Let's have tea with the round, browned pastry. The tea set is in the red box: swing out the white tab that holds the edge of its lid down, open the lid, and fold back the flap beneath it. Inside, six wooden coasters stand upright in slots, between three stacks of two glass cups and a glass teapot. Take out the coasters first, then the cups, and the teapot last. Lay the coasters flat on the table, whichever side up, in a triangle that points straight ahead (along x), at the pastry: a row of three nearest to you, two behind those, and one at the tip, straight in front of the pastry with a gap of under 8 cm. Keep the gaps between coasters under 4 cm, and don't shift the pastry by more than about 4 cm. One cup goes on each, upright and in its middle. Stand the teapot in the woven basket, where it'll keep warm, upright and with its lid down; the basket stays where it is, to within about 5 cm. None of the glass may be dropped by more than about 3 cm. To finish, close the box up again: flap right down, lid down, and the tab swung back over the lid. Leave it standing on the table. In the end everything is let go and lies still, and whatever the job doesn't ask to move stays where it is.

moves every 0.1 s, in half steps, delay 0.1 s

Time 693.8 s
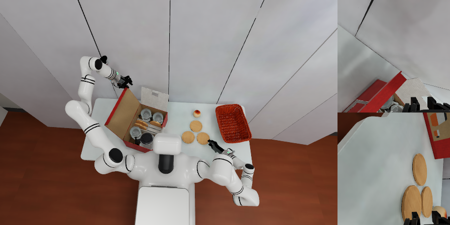C563 R572824362450555567472417548027e593749268 L443742422531590529577458547022e405687351

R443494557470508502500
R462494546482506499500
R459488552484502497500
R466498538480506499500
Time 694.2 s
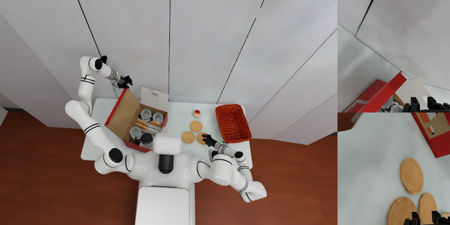C563 R562824370453566558479427566027e600745275 L443742422531590529577458547022e405687351

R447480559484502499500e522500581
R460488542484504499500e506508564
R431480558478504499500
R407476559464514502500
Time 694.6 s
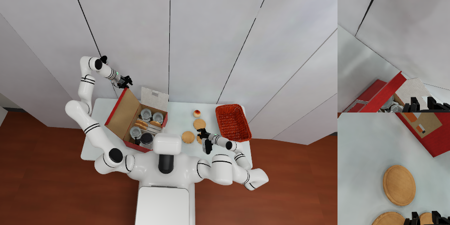C563 R553823379455574549485439578027e604745290 L443742422531590529577458547022e405687351

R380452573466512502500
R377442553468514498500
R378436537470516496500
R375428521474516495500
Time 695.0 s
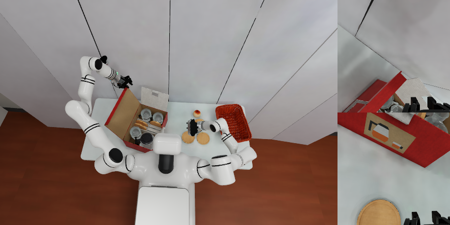C563 R529813390461586532500465594027e593746321 L443742422531590529577458547022e405687351

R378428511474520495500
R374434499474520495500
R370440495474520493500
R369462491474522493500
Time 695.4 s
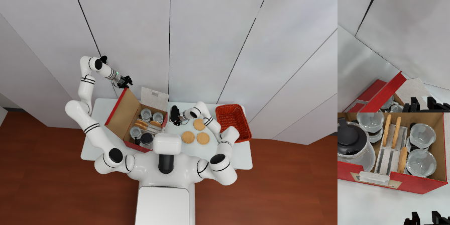C563 R506801392470593520518485597027e572739343 L443742422531590529577458547022e405687351

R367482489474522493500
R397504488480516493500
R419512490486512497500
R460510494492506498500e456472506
